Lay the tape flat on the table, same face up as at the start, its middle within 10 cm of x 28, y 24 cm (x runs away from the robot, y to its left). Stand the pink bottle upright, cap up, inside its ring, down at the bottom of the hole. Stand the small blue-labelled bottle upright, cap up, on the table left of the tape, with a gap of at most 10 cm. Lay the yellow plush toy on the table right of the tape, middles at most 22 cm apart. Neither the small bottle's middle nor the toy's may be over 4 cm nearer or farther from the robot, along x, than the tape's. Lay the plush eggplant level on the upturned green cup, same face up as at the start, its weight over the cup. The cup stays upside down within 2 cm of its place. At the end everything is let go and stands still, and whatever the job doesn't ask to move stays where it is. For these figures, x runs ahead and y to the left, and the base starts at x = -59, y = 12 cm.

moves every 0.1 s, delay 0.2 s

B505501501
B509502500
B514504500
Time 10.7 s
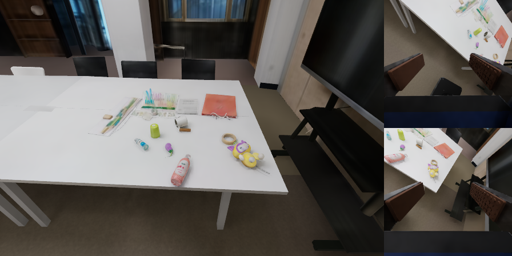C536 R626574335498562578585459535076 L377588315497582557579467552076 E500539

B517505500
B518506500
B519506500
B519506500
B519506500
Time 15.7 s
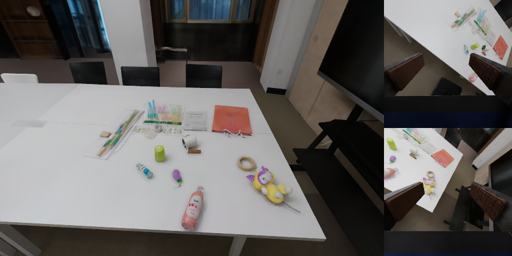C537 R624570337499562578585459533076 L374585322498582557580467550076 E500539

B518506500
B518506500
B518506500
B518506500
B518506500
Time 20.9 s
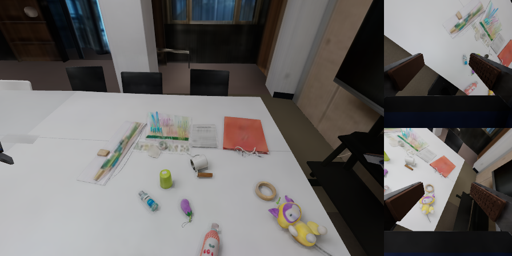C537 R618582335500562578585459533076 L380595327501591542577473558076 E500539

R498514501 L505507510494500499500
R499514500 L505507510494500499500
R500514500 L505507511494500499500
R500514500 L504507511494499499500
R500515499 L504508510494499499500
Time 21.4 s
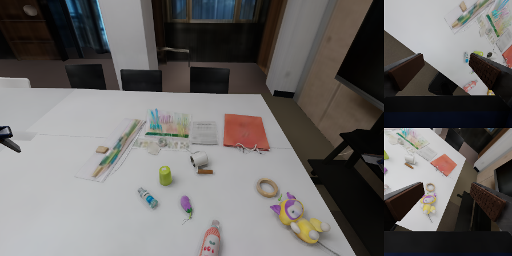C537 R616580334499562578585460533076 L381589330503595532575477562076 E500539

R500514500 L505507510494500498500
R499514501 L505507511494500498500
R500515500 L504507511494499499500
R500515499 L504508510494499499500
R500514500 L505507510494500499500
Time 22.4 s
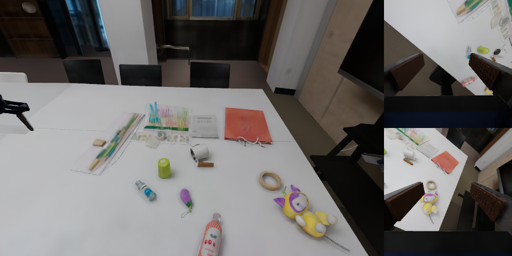C537 R614576336499562578585460534076 L384577343508599510572487568076 E500539

R500509500 L503505507497500499500
R500508501 L503505506497499499500
R500510499 L503504507496499499500
R500509499 L503505507496500499500
R500508500 L503505506496500499500
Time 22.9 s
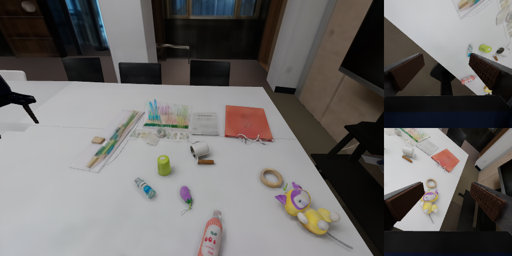C537 R615580335498563578585459534076 L386578344510599502570491571076 E500539

R500508500 L502504505497500499500
R499507501 L503504505497500500500
R500507499 L502503505497499500500
R500506500 L502504505498500499500
R500506500 L501503504498500499500
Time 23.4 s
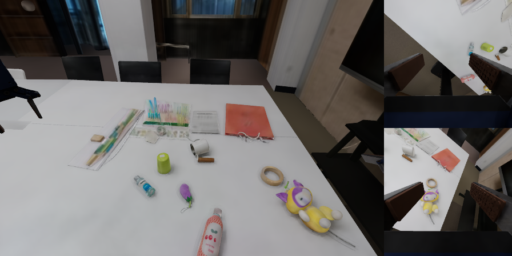C537 R613580336499562578585460533076 L385577351511599496571495571076 E500539

R500505500 L502503504498500500500
R500506499 L502502503498500500500
R500505500 L501502503
R500503501 L501503503498500499500
R500503500 L501501502
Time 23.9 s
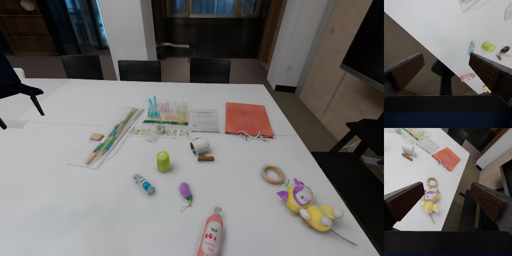C537 R615578336499563578585460533076 L388572354512599492571497571076 E500539

R500503500 L501502502
R500504500 L501502502499500500500
R500503500 L501501502
R499503500 L501502502499500500500
R500503500 L501501502
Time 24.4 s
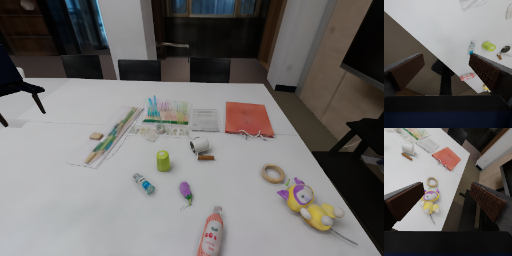C537 R615577336499562578585460533076 L389571355513599490570498571076 E500539

R500503500 L501502502499500500500
R500503499 L501502501
R500503499 L501501502499499500500
R499502501 L501502502498499499500
R500503500 L501502502
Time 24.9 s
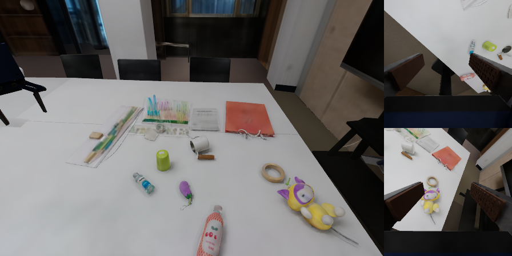C536 R616578338498563578585460535076 L390571355513598488569499572076 E500539

R500503500 L500502502
R500502500
hold
hold
hold
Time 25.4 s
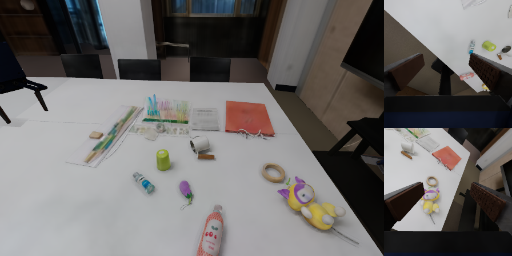C536 R616578338498563578585460535076 L390570355514598487569500573076 E500539

hold
L504505504
L515518516500500501500
L529537529500500503500
L542557536500500503500
L553575537
L560589532499501502500
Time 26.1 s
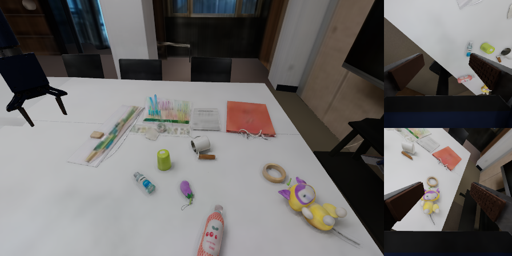C536 R616578338498563578585460535076 L399581365513598488569500573076 E500539

L565599522
L568602510499501500500
L565598497498502498500
L557585488498502498500
L544565485498500498500
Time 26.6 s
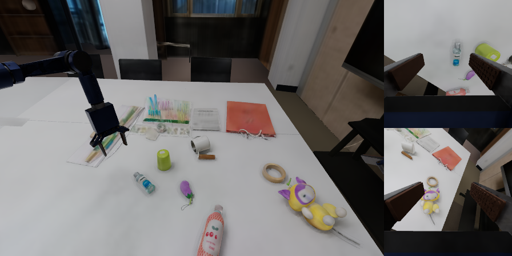C536 R616578338498563578585460535076 L431629379512599488569501572076 E500539

L527539489
L510516495
L502503498
hold
hold
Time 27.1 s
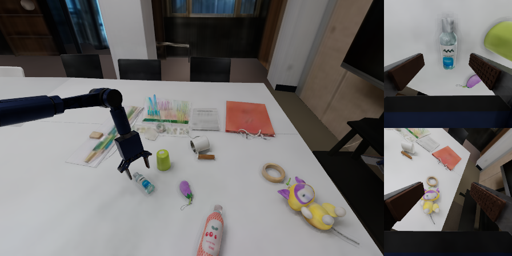C536 R616578338498563578585459535076 L447653375514598485570501572076 E500539

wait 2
L499505503500500500485
L498510505500499500485
L499512503500499500488
L500512501
L500507500
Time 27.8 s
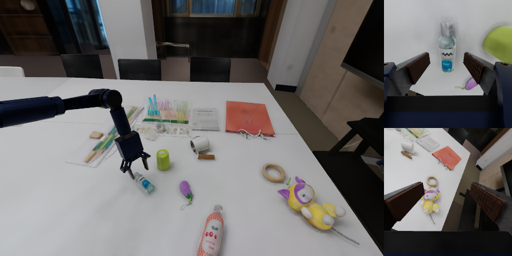C536 R616578338498563578585459535076 L447655377514598486569500573060 E500539

L501506499
L501508499
L501509498
L501508498
L501507499
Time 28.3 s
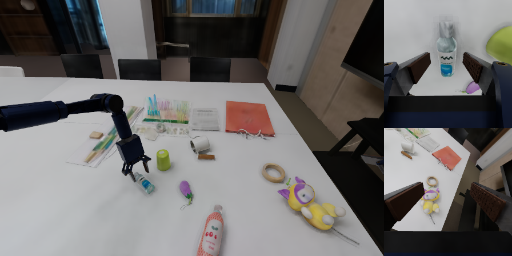C536 R616578338498563578585459535076 L447659377514598486569500573059 E500539

L501507499
L501506499
L501505499
L501505499
L501505499
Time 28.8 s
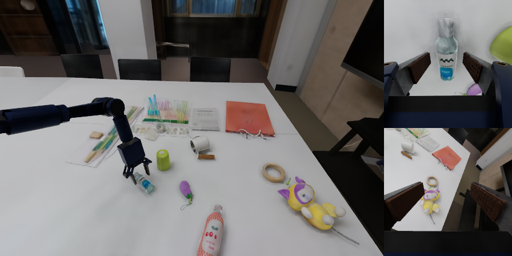C536 R616578338498563578585459535076 L447662376514598486569501573059 E500539

L500504499
L500503499
L500503499
L501503499
L501503500
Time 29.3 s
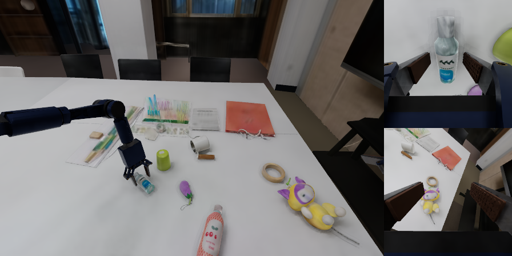C536 R616578338498563578585459535076 L447664376514598486569501573059 E500539

L500503500
L500503499
L501503499
L501503500
L501503500
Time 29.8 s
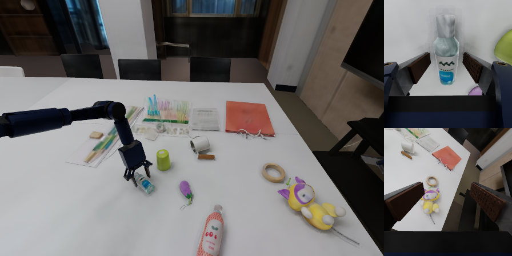C536 R616578338498563578585459535076 L448666376514598486569501573059 E500539

L500503499
L500503499
L500502500
L500502500
hold
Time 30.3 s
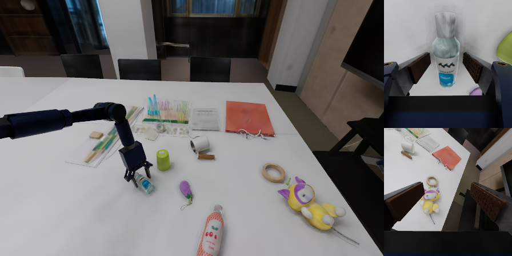C536 R616578338498563578585459535076 L448667376514598486569501573059 E500539

hold
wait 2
L501500500500500500494
L501500500500500500494
L500500500500500500488
L499500500500500500488
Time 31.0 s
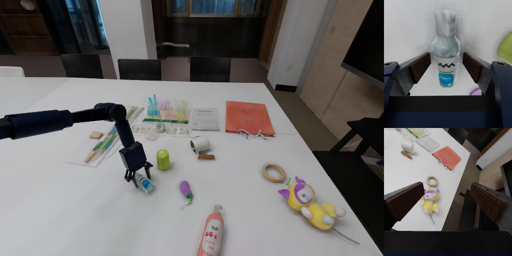C536 R616578338498563578585459535076 L448667375514598486569501573056 E500539

L500500500500500500488
L501500500500500500488
L500500500500500500488
L500501500500500500494
L500501500500500500488
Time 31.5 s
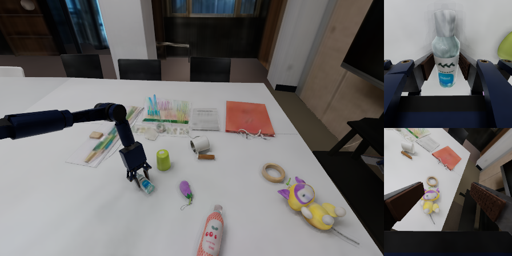C536 R616578338498563578585459535076 L448667375514598486569501573040 E500539

L500500500500500499494
L499500500500500500494
L499495500500500500494
L501488500501500500504
L500486500
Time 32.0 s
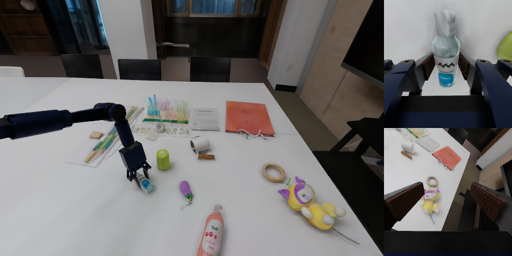C536 R616578338498563578585459535076 L448667376515598486569500572039 E500539

L500486500
L500486501
L500486501
L500488500
L499489500
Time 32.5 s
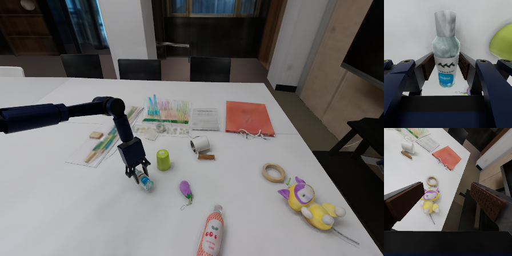C536 R616578338498563578585459535076 L448660376514598487569500572039 E500539

L499488501
L500493501
L500498500
hold
hold
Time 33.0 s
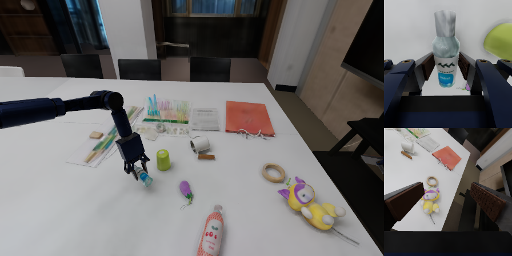C536 R616578338498563578585459535076 L448655376514598487569500572039 E500539

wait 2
L502501498498498499500
L505502492495492497500
L509504484492485495500
L513505478487479494500
L515503475483474493500
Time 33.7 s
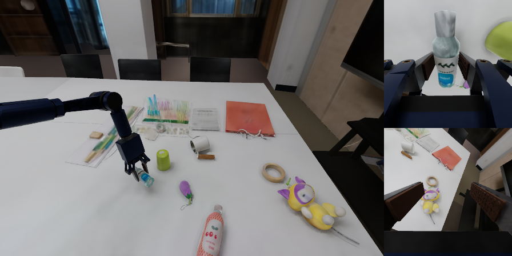C536 R616578338498563578585459535076 L450655373519597483562502578039 E500539

L517501474480470493500
L518498475477467493500
L518494479474465494500
L516490484472465494500
L515488490472466495500
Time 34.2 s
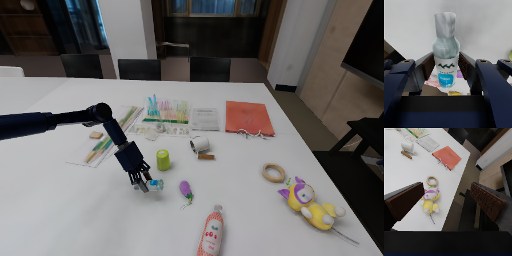C536 R616578338498563578585459535076 L460655361545583468514529595039 E500539

L511488495472469496500
L508487499473472495500
L505488503476475496500
L502490505480480497500
L500492505485486498500
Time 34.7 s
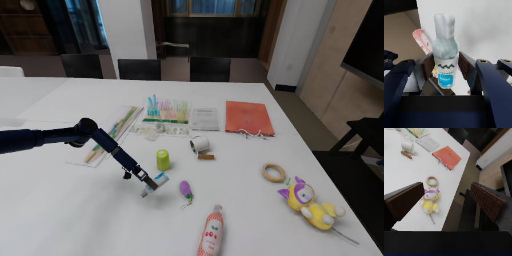C536 R616578338498563578585459535076 L468647358574559467469573561039 E500539

L499496503491492499500
L500499501497497499500
hold
hold
hold
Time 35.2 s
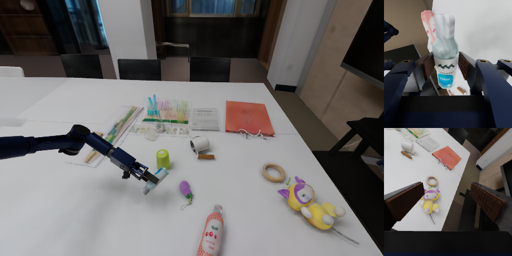C536 R616578338498563578585459535076 L468644359581550471463584540039 E500539

hold
L501500500498499500500
L504499499494496499500
L507497498489491499500
L509495498483486498500
L510493498478482497500
L509494499473479497500
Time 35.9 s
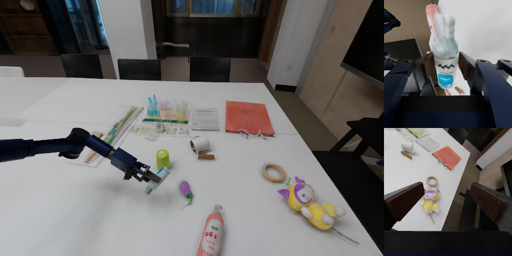C536 R616578338498563578585459535076 L470643359585545473461589525039 E500539

L507494501469478497500
L505495502466477496500
L502497504463477496500
L498501504460477496500
L495504505460477495500
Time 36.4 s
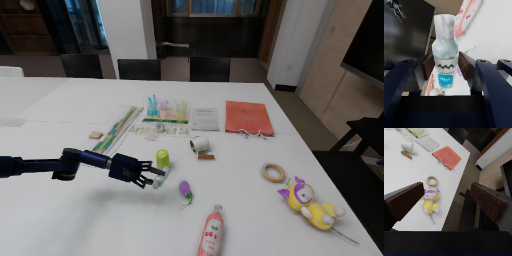C536 R616578338498563578585459535076 L475639361596527491471587459039 E500539

L492507504461478495500
L490510503462480495500
L489512501465482496500
L489513500469485496500
L490512499474488496500
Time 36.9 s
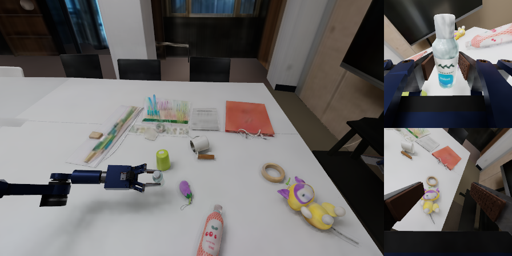C536 R616578338498563578585460535076 L471643363597518515508535407039 E500539

L492510498481491497500
L496506498489495498500
L498502500496498499500
hold
hold
